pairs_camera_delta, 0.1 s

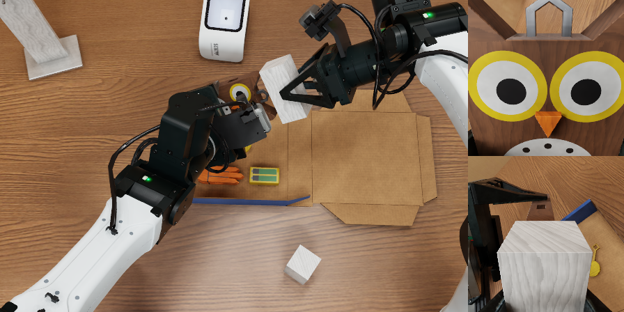R 86 -102 752, -84 22 50, 33 -52 79, 40. L -15 -74 802, 33 -53 78, 42 82 38, 77. Camera 905, -4 -32 -95

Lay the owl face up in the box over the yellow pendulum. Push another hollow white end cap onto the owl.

R: position x=-7 y=+0 z=+0 rotation rx=-0.3 ry=-0.3 rz=-0.8 grip=-6 | L: position x=+0 y=+0 z=+0 grip=-21
